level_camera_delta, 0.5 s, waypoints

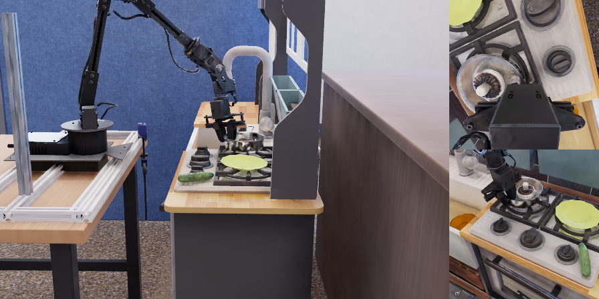R 7 300 1235, 15 99 -7, -91 16 39, 18. Camera 342, 0 26 97, 100 0 0

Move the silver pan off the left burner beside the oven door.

R503482499501501498482
